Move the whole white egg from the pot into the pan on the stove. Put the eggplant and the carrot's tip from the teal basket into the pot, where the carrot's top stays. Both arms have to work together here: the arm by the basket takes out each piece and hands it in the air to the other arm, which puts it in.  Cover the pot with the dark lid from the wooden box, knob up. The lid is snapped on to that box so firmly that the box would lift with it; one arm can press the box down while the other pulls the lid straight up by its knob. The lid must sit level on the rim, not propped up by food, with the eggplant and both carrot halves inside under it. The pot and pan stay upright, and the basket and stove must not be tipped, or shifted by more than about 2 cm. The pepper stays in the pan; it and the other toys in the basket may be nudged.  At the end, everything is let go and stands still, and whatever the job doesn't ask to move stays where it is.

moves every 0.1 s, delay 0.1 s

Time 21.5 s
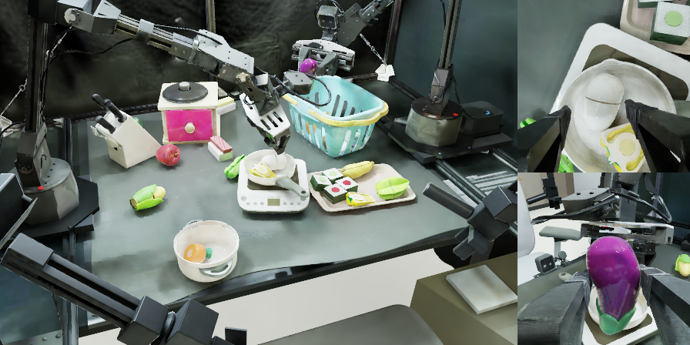C534 R524601504455497411410500545032 L508634477532588534549515414040

L504486510514494484500
L505487513514494485504
L507487514515494485500
L507486516515494485506
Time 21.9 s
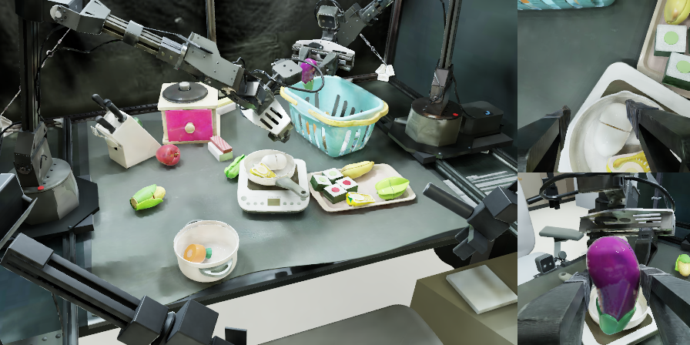C534 R524601504455497411410500545032 L511628481545573552562517423042

L508486516515494486500
L508487517515494487505
L508490518515494487500
L508493519515493488505
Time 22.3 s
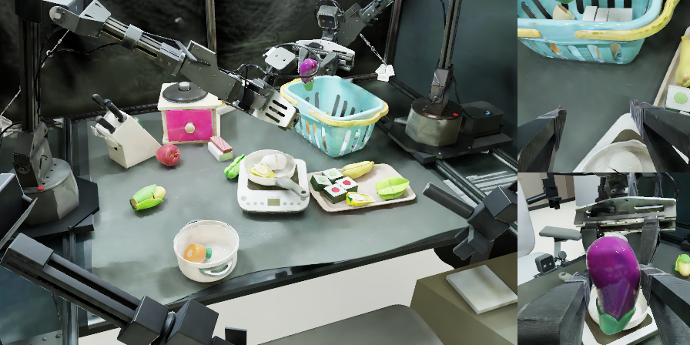C534 R524601504455497411410500545032 L515620487553552567573513433048

L508494518515493488500
L509492518516493487505
L510490518516492487500
L512487518515492486500
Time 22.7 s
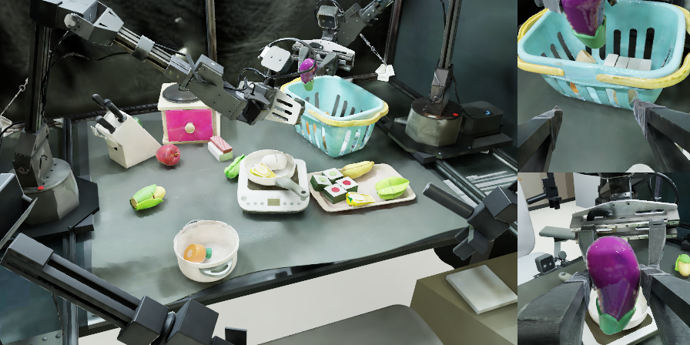C534 R524601504455497411410500545032 L518615494553530580581509443053

L512487518515492486500
L511486518515492485506
L511485519515491485506
L505492515510494491500
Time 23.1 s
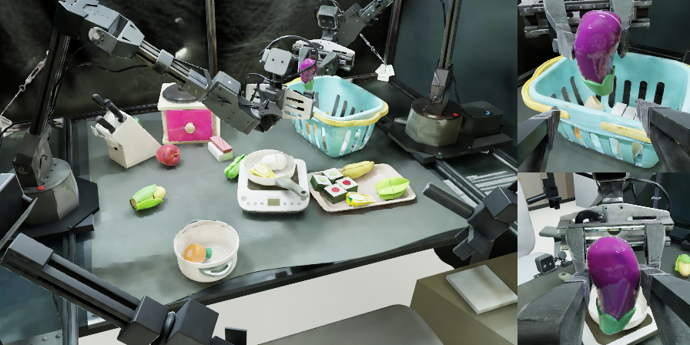C534 R524601504455497411410500545032 L523608500547503588588500453058

L500498511505496497500
L499503507
L499504505
L498506505
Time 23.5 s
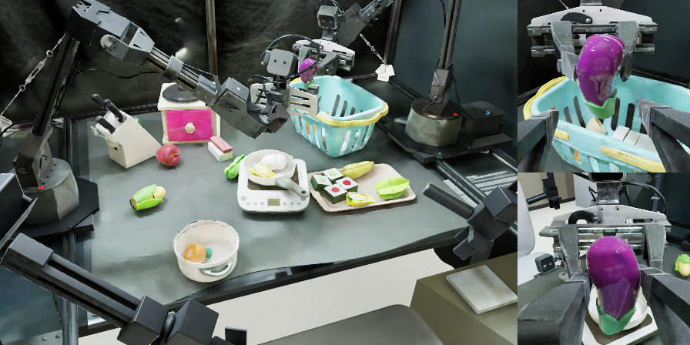C534 R524601504455497411410500545032 L524607501545499589589498455058

L498505505
L498503505
L499502502
hold
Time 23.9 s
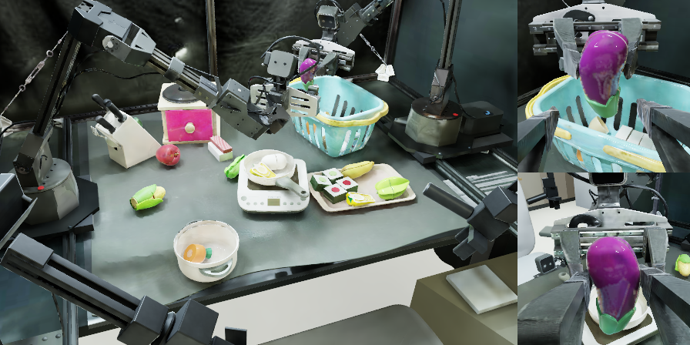C534 R524601504455497411410500545032 L523608502544498590590499456058

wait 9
R499500498 L500500502
R498501497 L501500503
R497501496 L502498504
R498501495 L503498505
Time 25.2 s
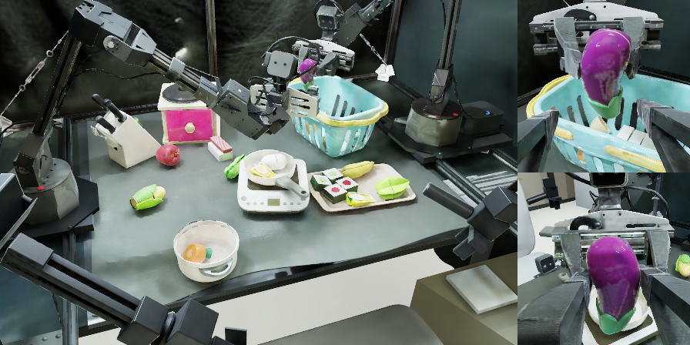C534 R524601503456497410410500544032 L523608503544498590590500456058

R498502496 L503498505
R497502496 L504497504
R498502497 L503497504
R498502496 L503498505
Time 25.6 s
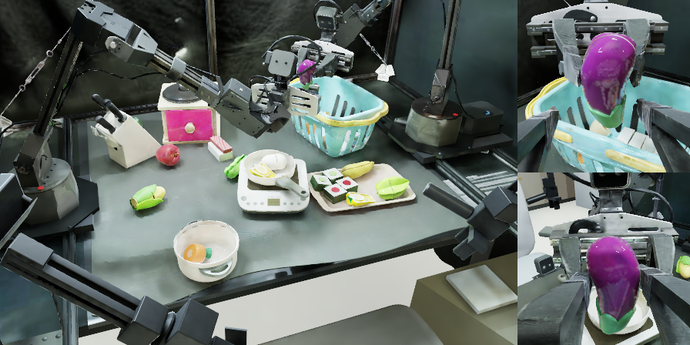C534 R523601502456497410410499544032 L524608504544499590590499456058

R498502496 L503498505
R497503495 L504498504
R498503495 L504497504
R498502496 L503497504
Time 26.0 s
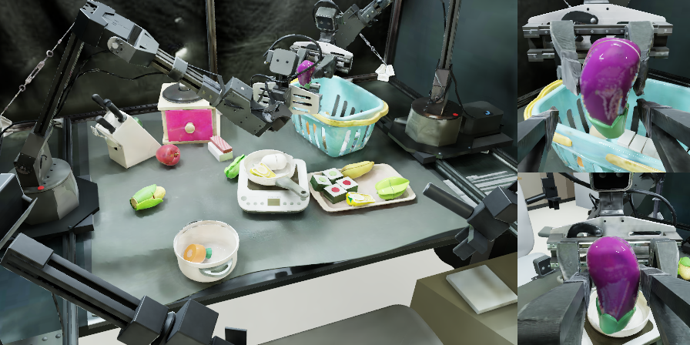C534 R523601501456497410410499544032 L525608506544499590590499456058

R498502498 L502496503
R499502499 L502498502
R499502500 L501497501
R499502500 L502498500
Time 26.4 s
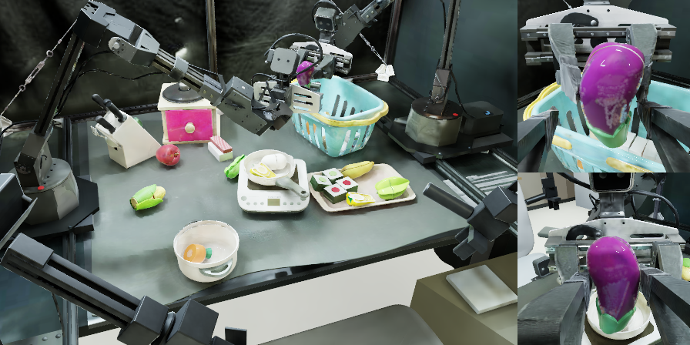C534 R522601500456496410410499544032 L525608507544499590590499456058

R500502499 L502497500
R500502500 L501498500501501500460
R500502500 L501499500501501500460
L500499501500500500464
R502501499 L498500502500499500483
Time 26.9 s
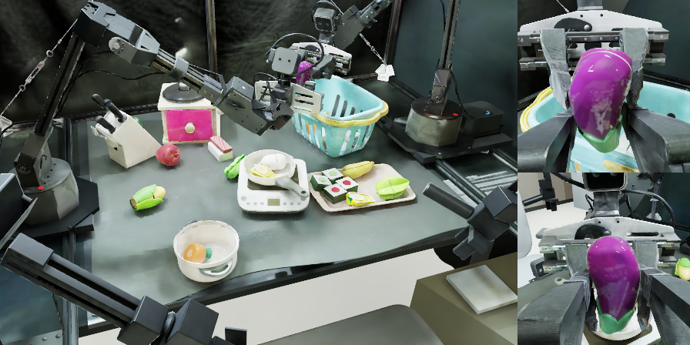C534 R522601500455496411411499545032 L526607506545498589589500455026

R502502499 L498499501500499499486
L498500502500499499486
L498500502500499500487
L498499502
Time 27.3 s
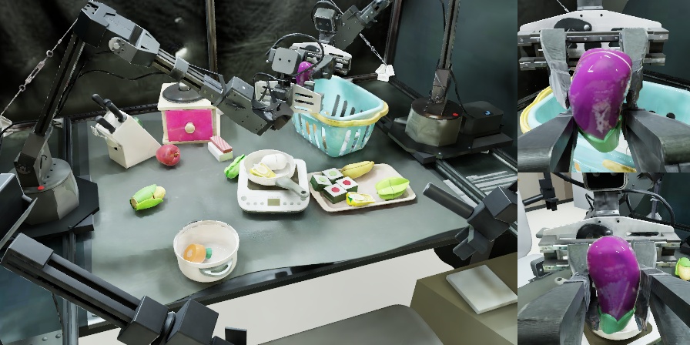C534 R522601500455496411411499545032 L526607506545498589589500455024

L498499502
L498500502
hold
L498500502
L498499502
hold
hold
L498499502
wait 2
R501500499501500500514
R501500500500500500513 L499500502
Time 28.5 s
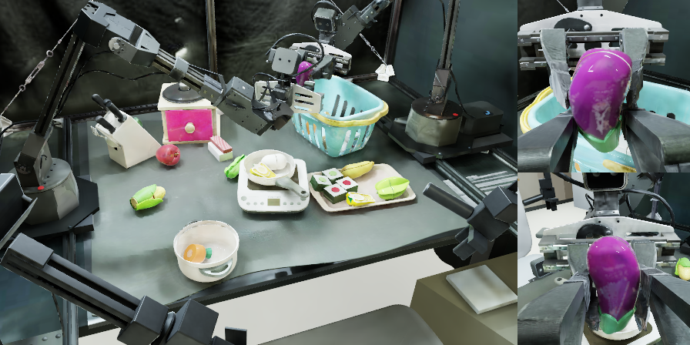C534 R522601500455496411411499545033 L526607506545498589589500455024

R501500500500500500509
hold
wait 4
R505501513501501499500
R512502525501502498500
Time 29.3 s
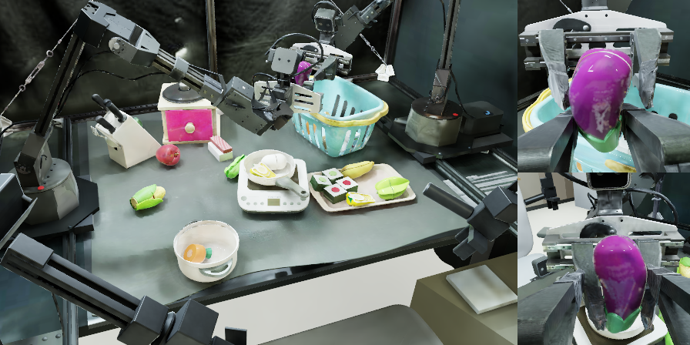C534 R522602500455497411411499545044 L526607506545498590590500455024

R514506531504508493500
R513508530506512488500
R510509523508514486500 L500501497
R507511520508516486500 L502500495
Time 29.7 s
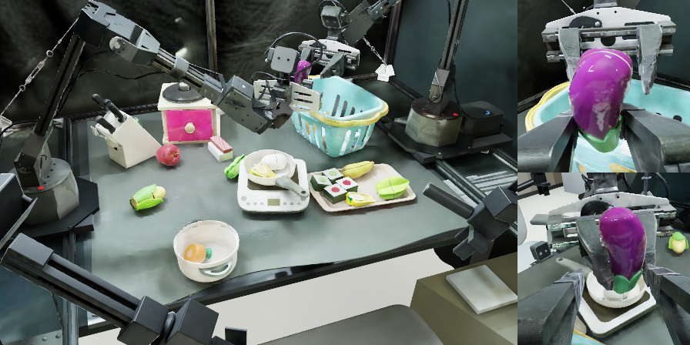C534 R527604508448507415415505552044 L525607508544498590590500456024

R506511518508516486500 L501500496
R505511517508516486500 L502501496
R505511518509516486500 L501500497
R505511518509516486500 L501500497
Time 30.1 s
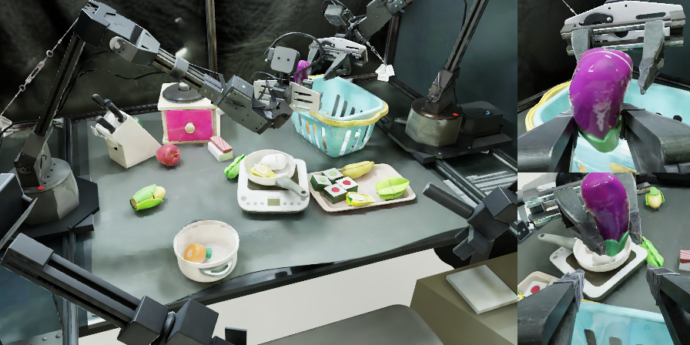C534 R530608513437525427427513567044 L525607508544498590590500456024

R505511518508517486500 L501500497
R505511518508517486500
R505511518508516486500
R506511517508516486500
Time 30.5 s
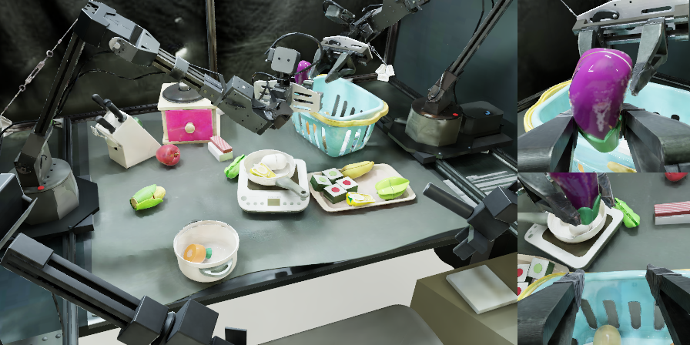C534 R533613519430546446447517583044 L525607507544498590590500456024

R506512516509515486500
R505512515509515487500
R505513515509514486500
R504513515509514486500
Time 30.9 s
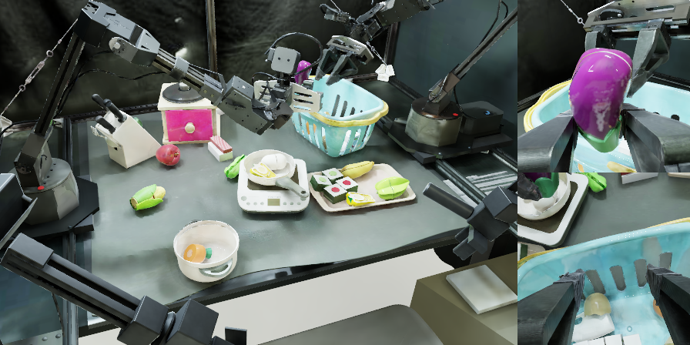C534 R536616524431561462464516592044 L525607507544498590590500456024

R503513516509514486500
R502512517510514487500
R501513517510514488500
R500513517510514488500
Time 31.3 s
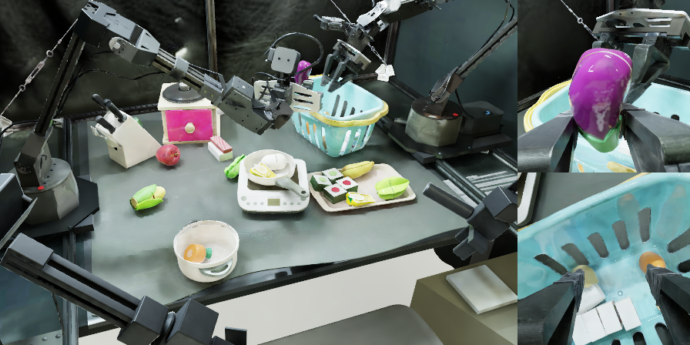C534 R539623528439577480485513598044 L525607507544498590590500456023

R498516517511513488500
R496519516511513487500
R492526515510511488500
R490529513509509490500
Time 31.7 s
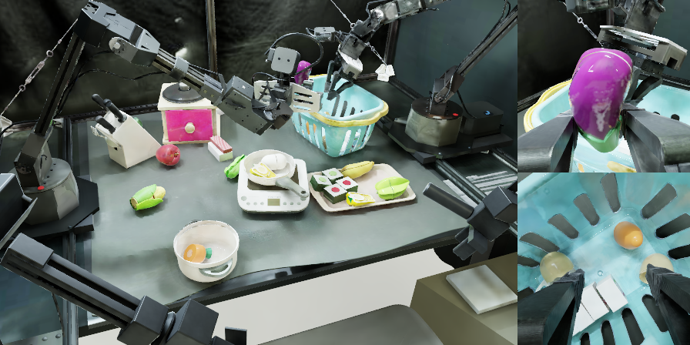C534 R541632533454589501507503600044 L525608507544498590590500456023

R489527511507507493500
R490515507505503497500
R490512506503502498500
R491513505503503498500
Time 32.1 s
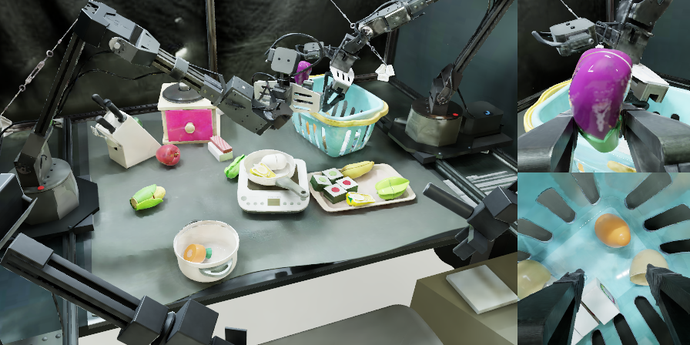C534 R539639535461592508513496599044 L525608507544498590590500456023

R491513504502503498500
R490510503502502499500
R491508503502502499500
R491506503
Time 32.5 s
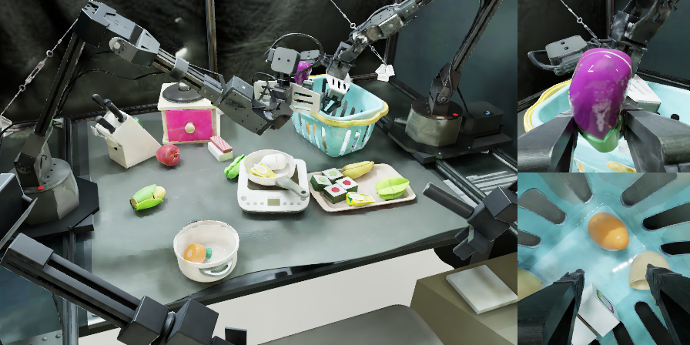C534 R539645537466593512517493598044 L525608507544498590590500456023

R490505502501502500500
R490505503
R490504503502502501500
R491502502
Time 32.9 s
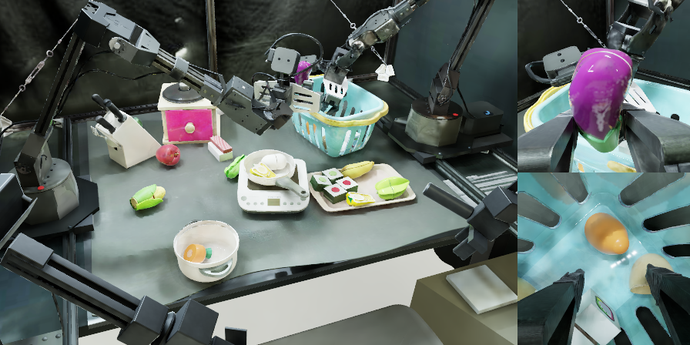C534 R538648537468594513518492598044 L525608507544498590590500456023

R491499501
R492498501
R492497501
R492497501
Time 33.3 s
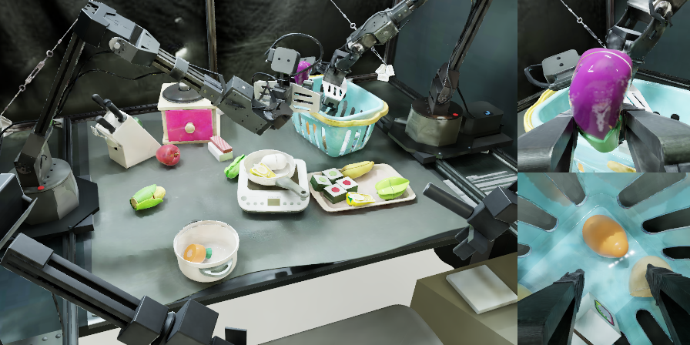C534 R538648537468594515519491598044 L525608507544498590590500456023

R492497500
R494498500
R496499500
R497499500
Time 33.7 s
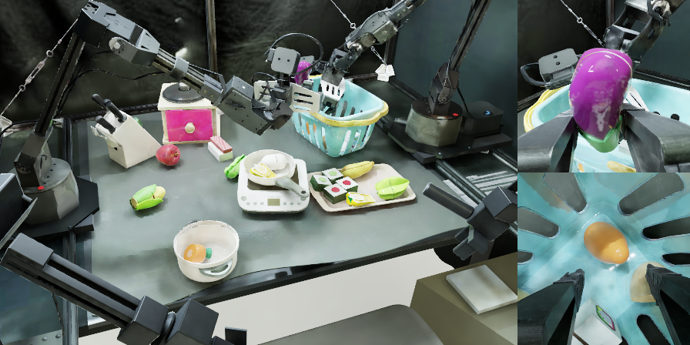C534 R537648537467593515519491598044 L525608507544498590590500456023

hold
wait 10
L500500498
L499500497499500501490
L499501492499500504490
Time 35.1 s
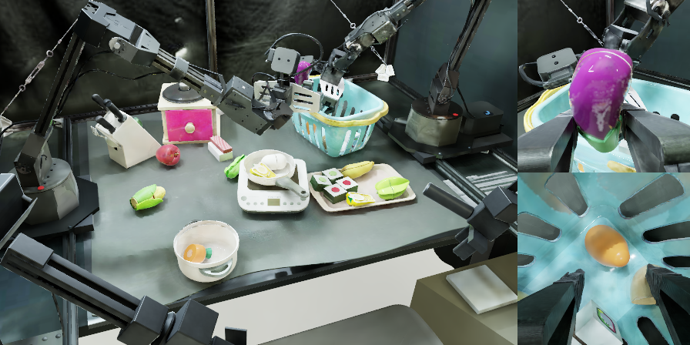C534 R536648537467593515519491598044 L525608507544498590590500456023

L498501487499499507490
L496500481499499508490
L494499477498499510490
L493500474497500512490
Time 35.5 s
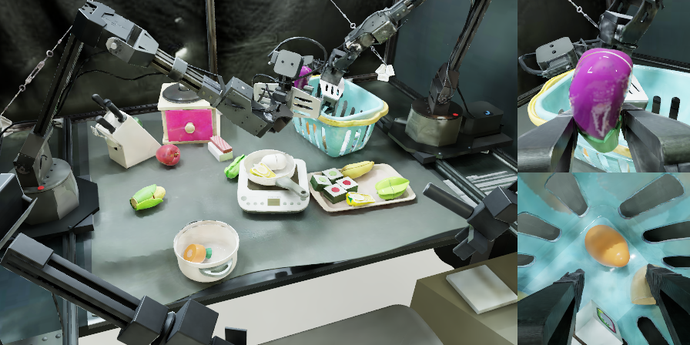C534 R536648537467593515519491598044 L524610503543503590590508457023

L492501471497500514490
L490503467496501516490
L488505464496502518490
L487507460495503519490
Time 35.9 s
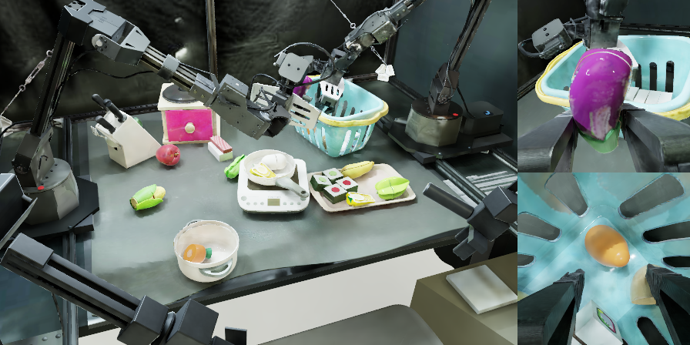C534 R536648537467593515519491598044 L521611492542515589586524455023

L485508458495504521490
L483509455494505522490
L481511453494507523490
L479511451493509524490
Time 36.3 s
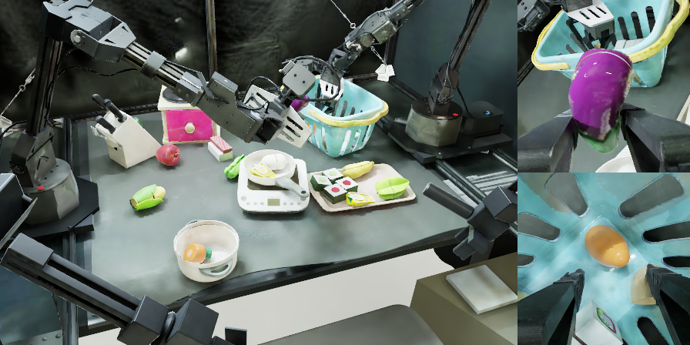C534 R536648537467593515519491598044 L516615477541532586574544449023

L477512448493511525490
L476512447492512525490
L474513446492514525490
L472512446492516525490
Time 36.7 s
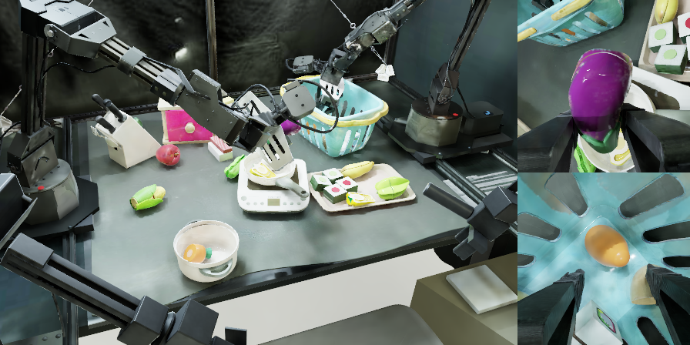C534 R536648537467593515519491598044 L508619459539551576547560436023

L470513446492517524490
L468512447492518524490
L467511447492519523490
L467510449492520522490
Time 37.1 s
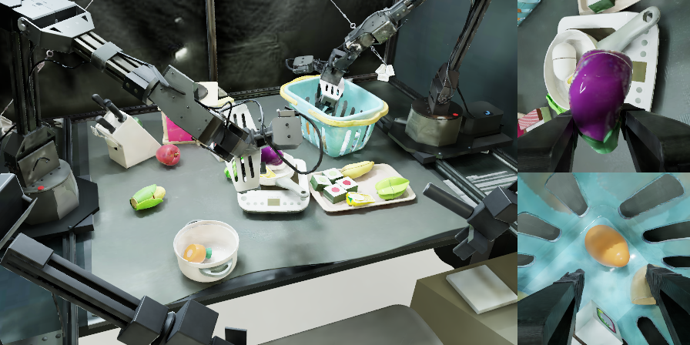C534 R536648537467593515519491598044 L498624440536569563511563423023

L467509452493520520490
L467507454493520519490
L468507457493520517490
L469506461493519516490
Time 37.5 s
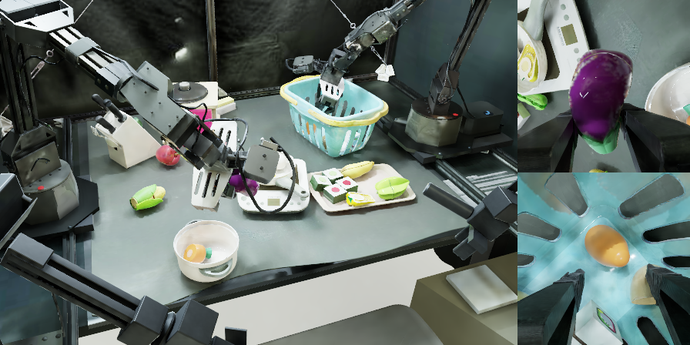C534 R536648537467593515519491598044 L486626423531582548475555421023

L471505465493517514490
L474504469494515512490
L477504473495513510490
L481503479495511508490
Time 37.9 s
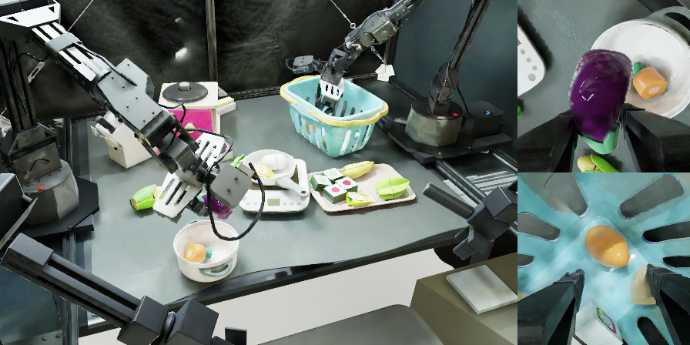C534 R536648537467593515519491598044 L475627410525591534448542426023

L485502485496508506490
L491502490498505504490
L496502494499502502490
L498502496
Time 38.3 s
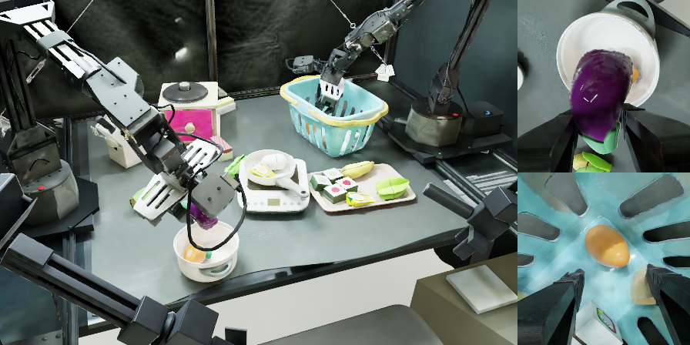C534 R536648537467593515519491598044 L472627406522593530441537429023

L499502498
L500501497
L500502498
L500503498
L500502497
L501501498
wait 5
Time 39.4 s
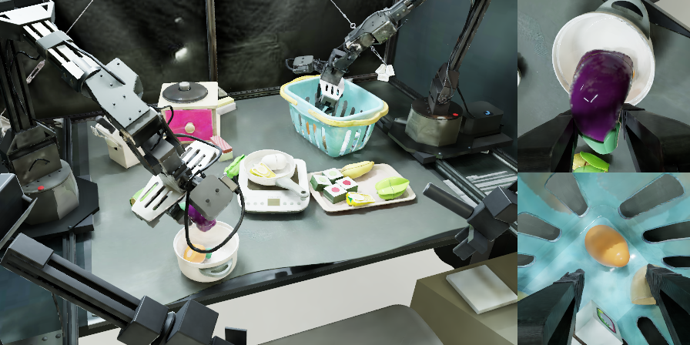C534 R536648537467593515519491598044 L471628406522593530440537429023

hold
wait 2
L501503500496494501490
L501506499493488502490
L502509501491482503490
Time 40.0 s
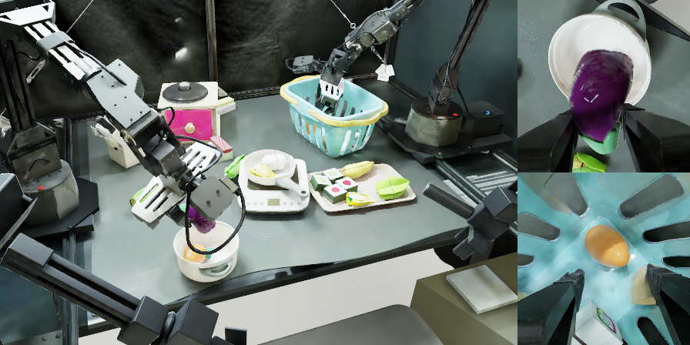C534 R536648537467593515519491598044 L471629404519594527443533425023

L503511503490479504490
L503511502489478505490
L502511502489478504490
L502511501489478504490
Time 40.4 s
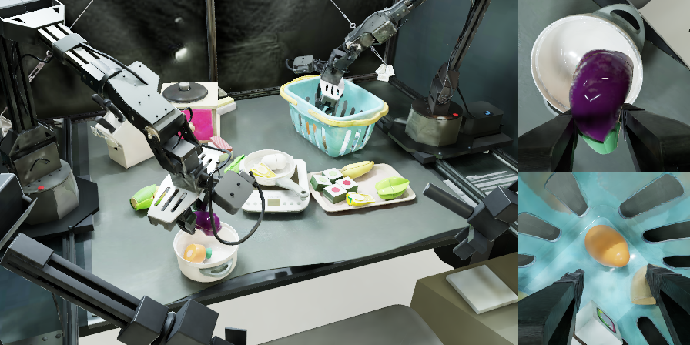C534 R536648537467593515519491598044 L471632405509598520460522411023

L503510501489479504490
L503510500489479504490
L502510501489478504490
L502510501488478504490
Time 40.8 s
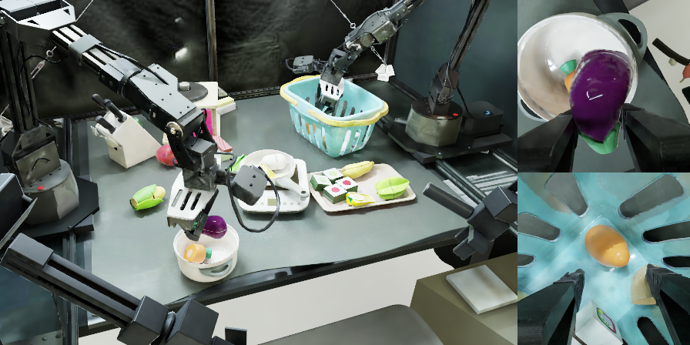C534 R536648537467593515519491598044 L472636404501600508483508402023

L502511501488478505490
L500513502489479506490
L498514503489479506490
R498506500 L497513503491482505490
